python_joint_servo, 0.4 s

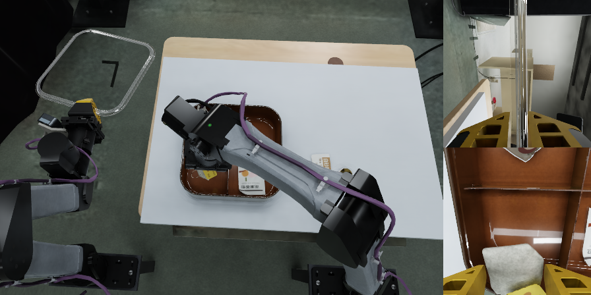R joints 55 122 108 -67 0 54, 258 57 107, 9 12 -99, 2 -99 -12, 41. L joints 9 91 16 68 5 -90, 382 352 133, 99 6 -13, 13 2 99, 8. Camera 40 9 800, 35 2 -94, 5 -100 0
right.servo_j([0.958, 2.129, 1.890, -1.176, 0.001, 0.940])
right.gripper.move(0.041)
left.servo_j([0.156, 1.591, 0.284, 1.178, 0.089, -1.571])
left.gripper.move(0.008)

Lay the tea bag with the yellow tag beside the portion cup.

right.servo_j([0.873, 1.882, 1.532, -1.078, 0.012, 0.893])
right.gripper.move(0.034)
left.servo_j([0.173, 1.539, 0.216, 1.186, 0.353, -1.530])
left.gripper.move(0.000)
